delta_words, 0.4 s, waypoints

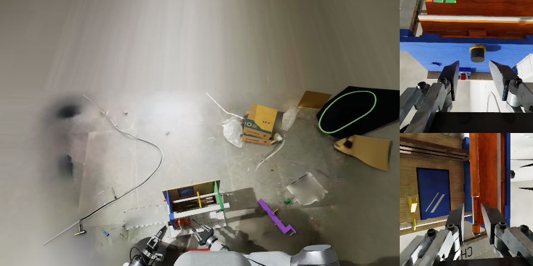R -62 1385 292, -68 26 68, -71 1 -71, 24. L -195 1428 272, 56 1 83, 2 100 -3, 39. Camera 1564, -1 87 50, 100 2 0

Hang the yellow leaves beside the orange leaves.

R right 48 up 1 near 18 tipnear 2 ccw 2 tipright 3 open 1 L left 40 down 7 near 16 tipnear 7 cw 1 tipleft 3 open 1
